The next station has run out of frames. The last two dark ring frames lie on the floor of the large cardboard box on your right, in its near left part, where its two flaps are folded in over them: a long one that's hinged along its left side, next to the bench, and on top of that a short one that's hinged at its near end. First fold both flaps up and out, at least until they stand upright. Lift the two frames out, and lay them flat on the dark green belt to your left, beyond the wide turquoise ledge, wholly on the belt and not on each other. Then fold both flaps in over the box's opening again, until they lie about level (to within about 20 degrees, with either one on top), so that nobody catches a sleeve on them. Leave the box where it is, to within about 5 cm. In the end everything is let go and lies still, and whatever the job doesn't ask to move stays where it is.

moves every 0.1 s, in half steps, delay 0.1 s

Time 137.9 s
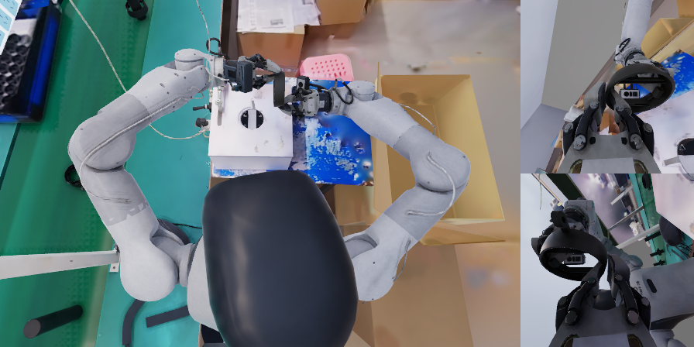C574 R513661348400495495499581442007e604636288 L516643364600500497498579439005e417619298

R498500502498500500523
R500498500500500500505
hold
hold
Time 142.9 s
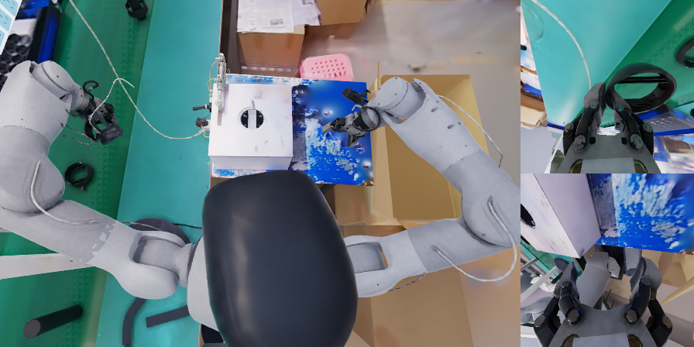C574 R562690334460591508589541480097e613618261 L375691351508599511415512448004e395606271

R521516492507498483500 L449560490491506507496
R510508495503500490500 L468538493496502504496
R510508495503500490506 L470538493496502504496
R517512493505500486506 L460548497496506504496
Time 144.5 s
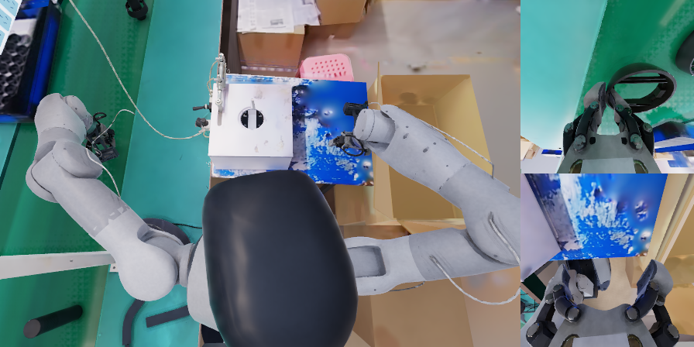C574 R576701329502597523599501488120e609610254 L352730348500600500409500459004e392632288

R508508495503500492505 L498520502
R510508497503500492505 L498520504
R510508495503500492500 L498520502
R510506497503500492500 L498516502
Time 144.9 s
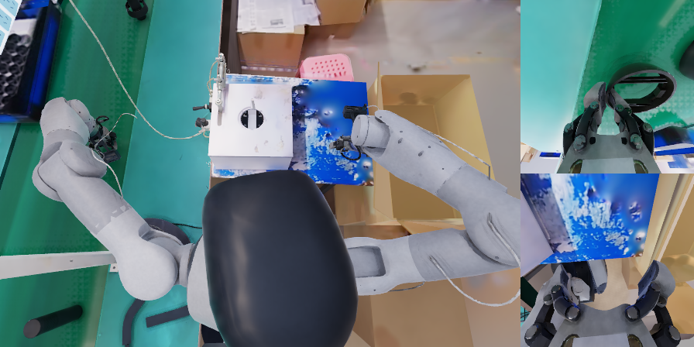C574 R578702329507596526599496488125e608609254 L351734347500600499409500458004e392635289

R508506497502498494500e486488499 L500516502
R508506497502498494500e484486499 L500516502
R508504495501500494500 L500516502
R506504497501500494500 L498512502
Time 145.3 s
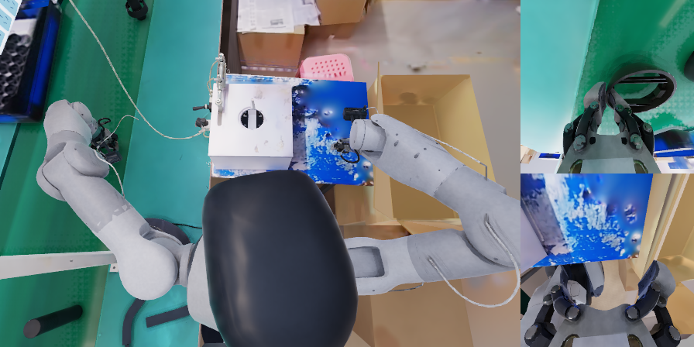C574 R580703328511595528599491489125e606607253 L351737347500600499409500458004e392638290

R504502498 L500506502
hold
hold
hold
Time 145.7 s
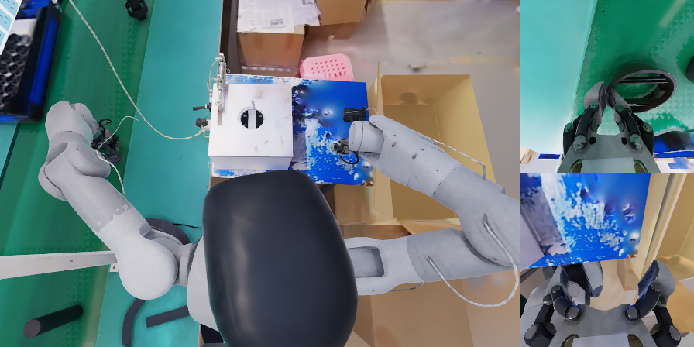C574 R580704328513595528599489489125e606607254 L350738347500600499409500458004e392639290

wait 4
R504530500 L500500500500500500514
R506560501 L500500500500500500508
R505556492
R507556493 L500500500500500500510
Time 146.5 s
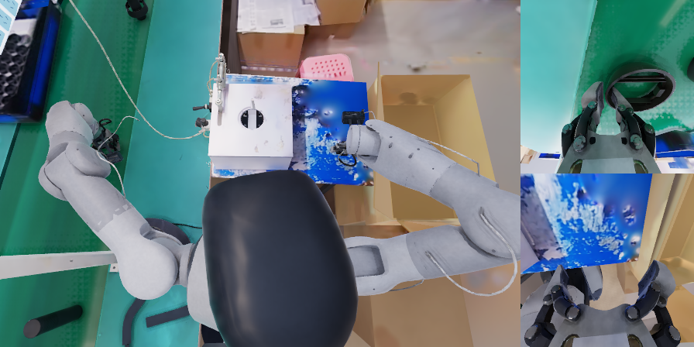C574 R581710328514595529599489489125e607609257 L350738348500600499409500459012e392639290

R510566499e501516532 L500500500500500500511
R505552492e494508526 L500500500500500500507
R521514490 L500500500500500500513
R536490497 L500500500500500500512
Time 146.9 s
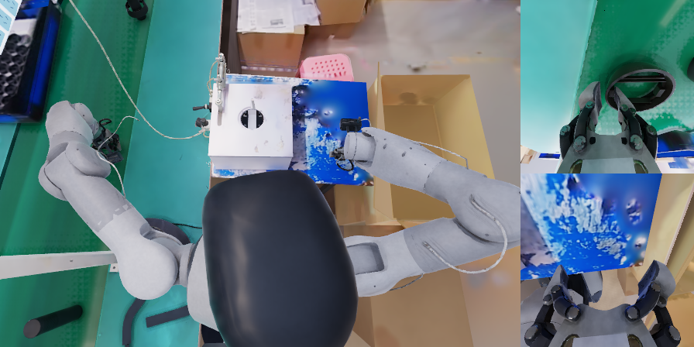C574 R583719328514595528599489489125e607611260 L350738348500600499409500459024e392638290

R556472499500504502500 L500478500500500500507
R566460500500508504500 L500456500
R572460504502508504500 L498448498
R572468504502508504500 L496454496
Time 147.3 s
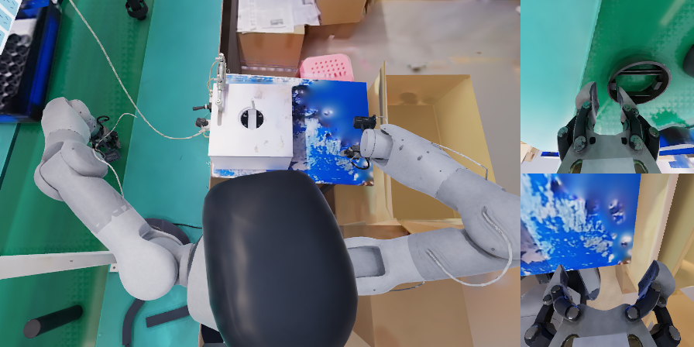C574 R594714327513595527599490488125e609609253 L351733348500600500409500459033e392635289

R556478503502508504500 L497466494
R558488501502508504500 L498466496
R566496500500506504500e505502486 L501462494
R560498501500508504500e503500492 L500466496
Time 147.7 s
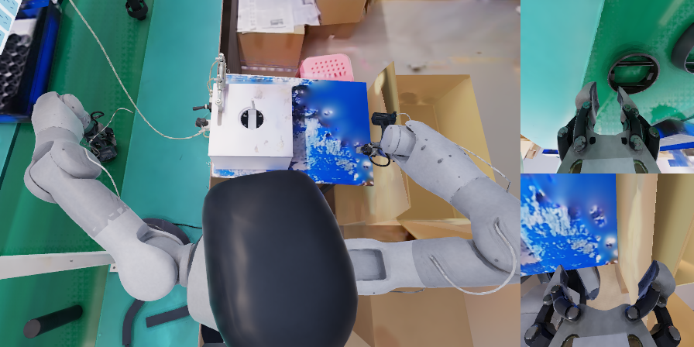C574 R606710327511596527598493484125e610610247 L351726348500600500409500459033e392630287

R560506499500508504500 L502466496498500500515
R566514500500506504500 L504462494498500500515
R558516499500506504500 L504464498500500502509
R554528499500508504500 L506464497500498502512
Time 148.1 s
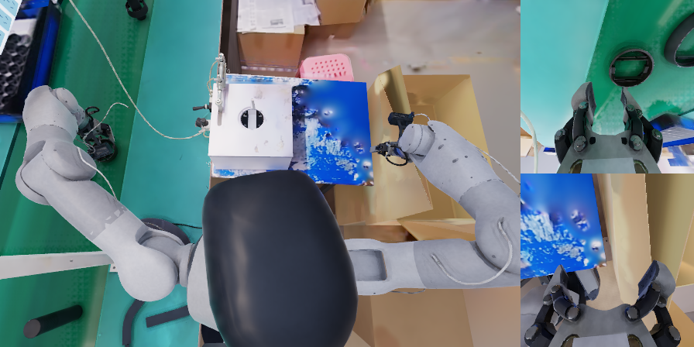C574 R619712328510596527598495480125e612611246 L352718348500600500409500459046e393625285

R556540497498508504500 L508462495500498500511
R549538496498508504500 L508466497500500500507
R540544499500508504500 L506466497498500500513e514478499
R538556501499508506500 L508460497498500500511e516476497
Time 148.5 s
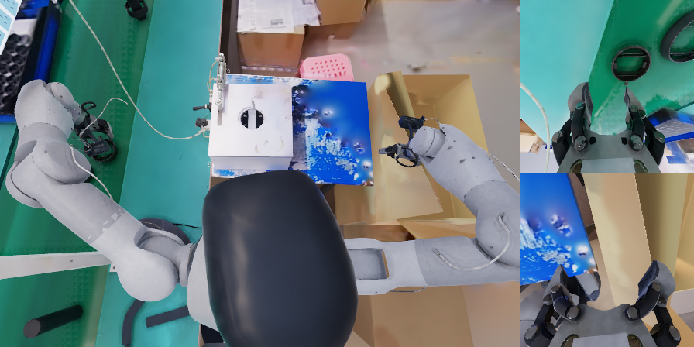C574 R629718327509596526597498475125e616616248 L354712347500600500409500459059e394620283

R530552497498506506500 L502466496500500502507
R522550498500506504500 L506462497500500502512
R518554502500506504500 L510456495498498502512
R513510493 L506468499500498500507
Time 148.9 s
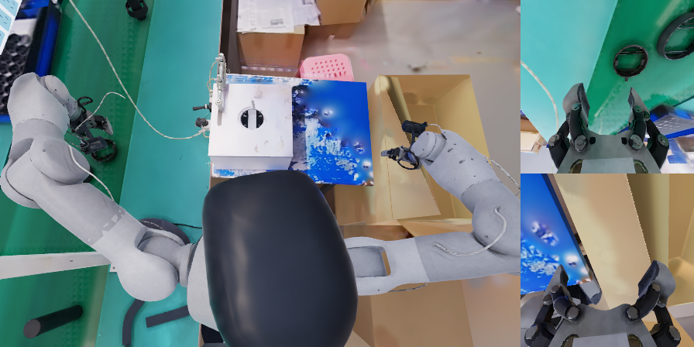C574 R635728328507596526596500471125e619621251 L356704347500600499409500459075e396616283

R509462491 L500490498
R508444495 L498500496
R504470494e487478491 L498500496
R502478494e489480493 L498500496
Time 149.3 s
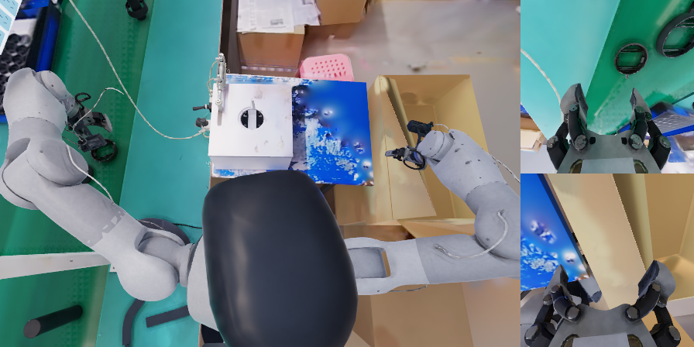C574 R637723326507597525595501470125e619620249 L357701348500600500409500459079e397614282

R503476492 L498500496
R502474494 L498500496
R502478494
R500482496
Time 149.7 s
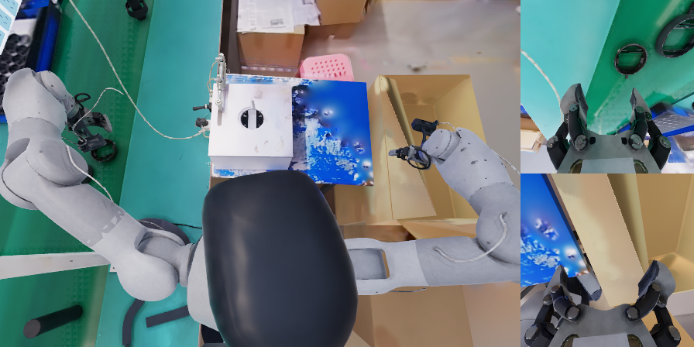C574 R637719325507597525595501470125e617617247 L357701347500600500409500459079e397614282

R500484496
R500486496
R500486496
R498486496
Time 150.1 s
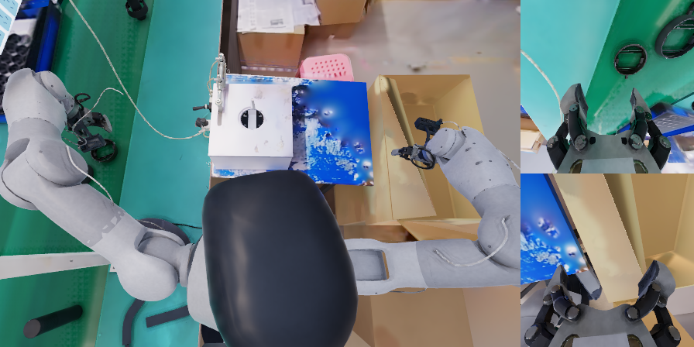C574 R638715324507597525595501470125e616615246 L357701347500600499409500458079e396614282

R498492498
hold
hold
hold
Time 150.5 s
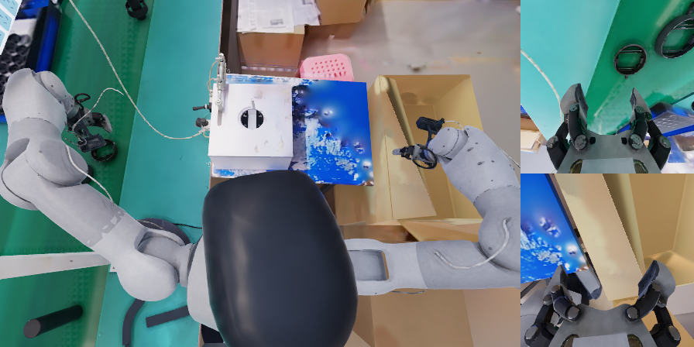C574 R638714324507597525595501470125e615614244 L357701347500600499409500458079e396614282

R514486479498498500500
R530470458494498496500
R540462451495498494500
R540464451494496496500
R540464449494498496500
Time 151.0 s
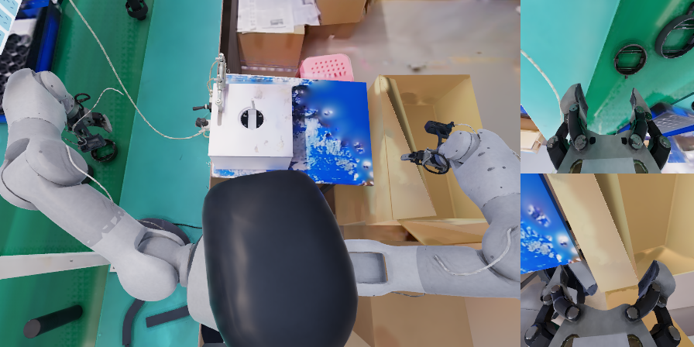C574 R644708315508597521596497473125e613611239 L357701347500600499409500458079e396614282

R542462451495498494500
R542462451495498494500
R542462451495498494500
R542462451495498494500
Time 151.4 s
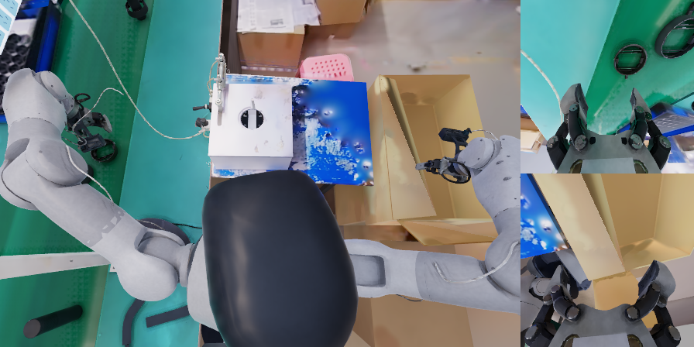C574 R651701306511598517597493475125e610608234 L357701347500600499409500458079e396614282

R542462451495498494500
R542460449495498494500
R542462451495498494500
R542462451495498494500
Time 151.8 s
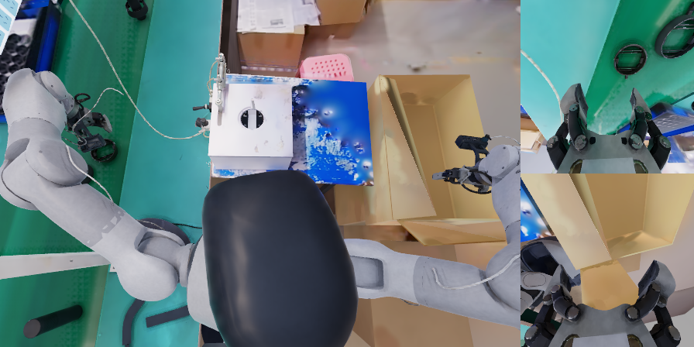C574 R660693294516598513597487478125e607606229 L357701347500600499409500458079e396614282

R540462449494498496500
R540462451497498494500
R542462451497498494500e483490489
R540462449494498496500e485490491
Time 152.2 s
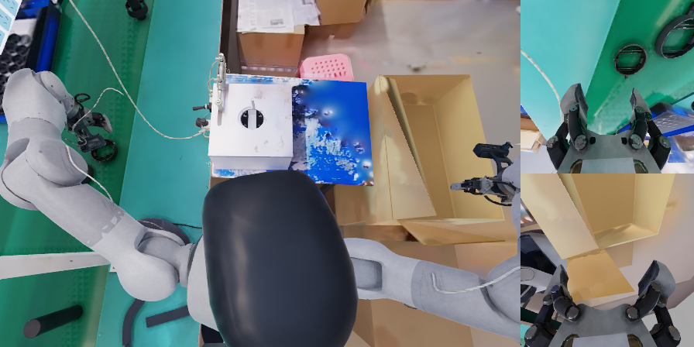C574 R668686284518598510597484482125e605605225 L357701347500600499409500458079e396614282

R543464447493498493500
R537470445493498493500
R533472441495498494500
R529476444495498494500
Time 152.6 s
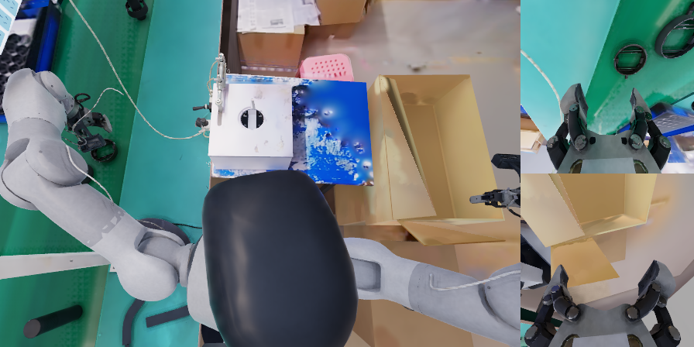C574 R674680274522597505597479485125e603603223 L357701347500600499409500458079e396614282

R523484440495498494500
R518490433495496494500
R513494439496496496500
R507500438494498498500
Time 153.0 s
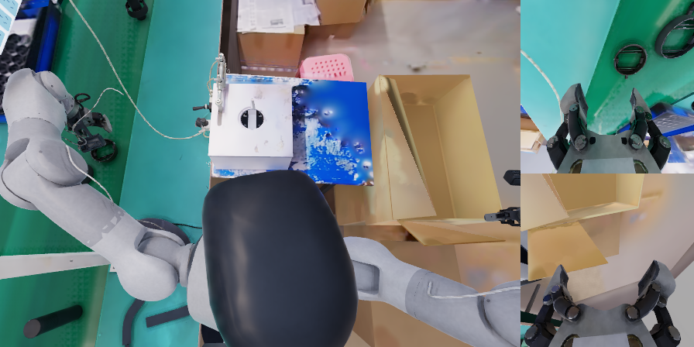C574 R679677260527596501596474489125e600603216 L357701347500600499409500458079e396614282

R504506432494498496500
R502508430494496496500
R500514432494496496500
R500520434494498496500
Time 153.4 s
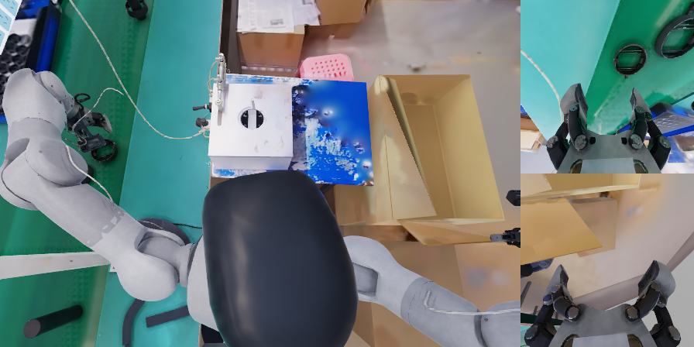C574 R680678248530595497595470492125e597604209 L357701347500600499409500458079e396614282

R498518450
R498536478
R500548496500498498500
R496552504
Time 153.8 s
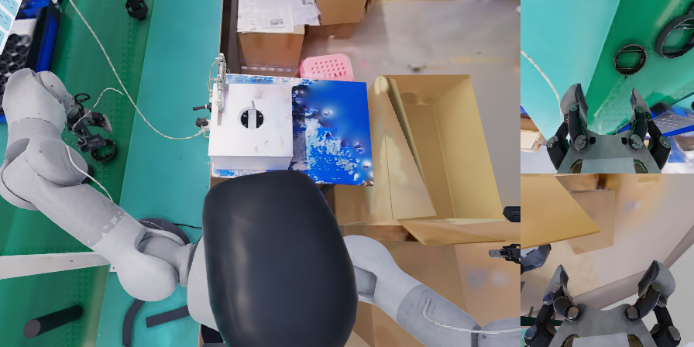C574 R681683239532595495594467493125e595606204 L357701347500600499409500458079e396614282

R496542506
R498534506
R500528504e517518489
R500522504e515520487
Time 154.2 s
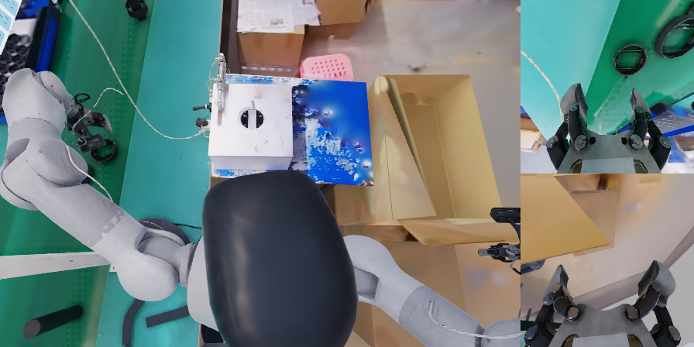C574 R680690240532594495594467494125e598608203 L357701347500600499409500458079e396614282

R499518506
R500518504
R500518502
R498518504
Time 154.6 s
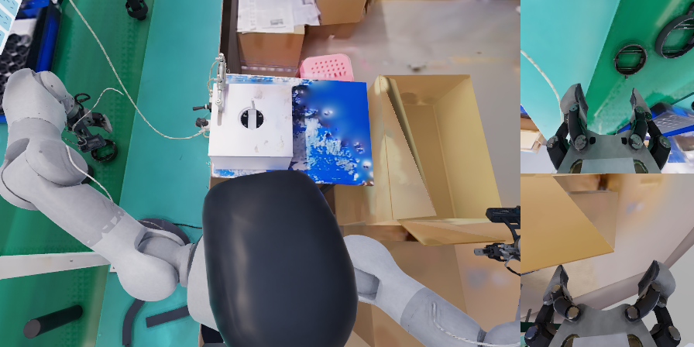C574 R680694240532595495594467494125e599611201 L357701347500600499409500458079e396614282

R498514504
R500508504
R500504502e507510493
R502502502e507510493
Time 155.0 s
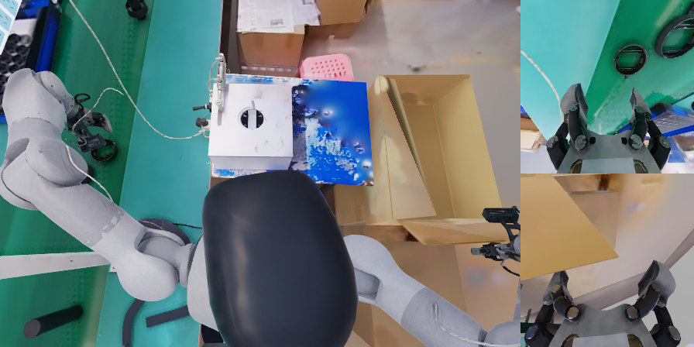C574 R680696240532595495594468494125e600611201 L357701347500600499409500458079e396614282

R502500504
R502500504
hold
R500494526
R500486548
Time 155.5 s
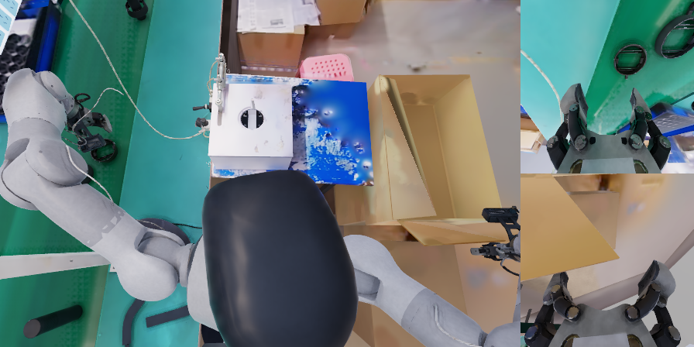C574 R680696242532595496594468494125e602612202 L357701347500600499409500458079e396614282

R501480564500502500500
R500478568500504498500
R500484544
R500488546502502498500
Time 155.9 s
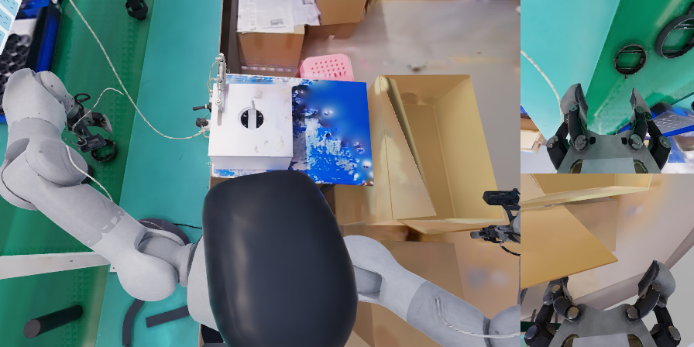C574 R680692253532594496594467492125e604611207 L357701347500600499409500458079e396614282

R499486560504508498500
R499488558502506498500
R499496558502504496500
R498502566502506496500
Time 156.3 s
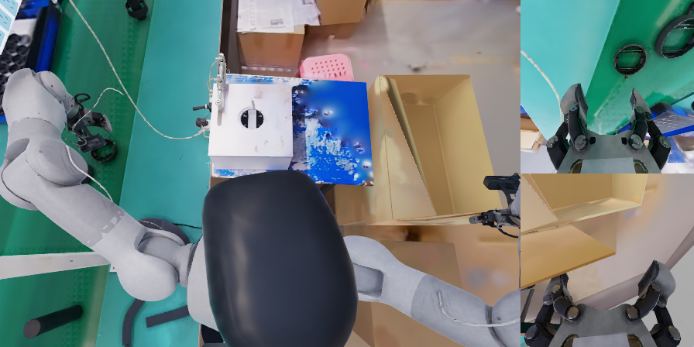C574 R680690264534594496593466487125e607610213 L357701347500600499409500458079e396614282

R497504558502504498500e514496545
R497510558502506498500e514498547
R499518562502508496500
R497520556
